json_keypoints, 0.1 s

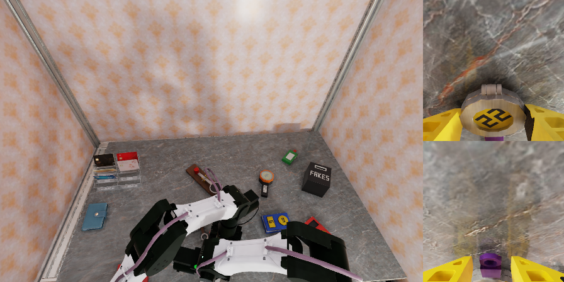R 147 -18 19, 32 -13 -94, 38 93 0, 30. L 204 -42 17, -17 11 -98, -39 -92 -4, 47. Camera -49 8 800, 69 -3 -72, -6 -100 -1
{"right": {"points": [109.5, -2.2, 132.1, 137.8, -41.0, 19.3, 156.8, 5.6, 19.2]}, "left": {"points": [223.6, -55.3, 134.7, 190.5, -73.2, 15.9, 216.5, -11.0, 18.4]}}

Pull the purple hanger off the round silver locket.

{"right": {"points": [110.6, -2.3, 130.6, 138.5, -40.4, 17.5, 157.5, 5.7, 17.7]}, "left": {"points": [221.5, -59.1, 133.5, 190.5, -74.6, 15.2, 212.6, -22.8, 16.0]}}
